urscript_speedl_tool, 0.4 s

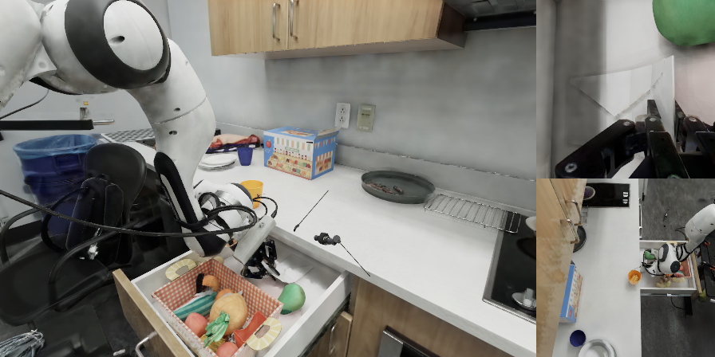R 14 548 614, 59 81 0, -62 45 -65, 15. Camera 616, 0 37 93, 100 0 0

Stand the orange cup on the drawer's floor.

speedl(in_tool([-0.001, 0.000, 0.000, 0.00, 0.00, -0.01]), a=5)
rq_move(140)
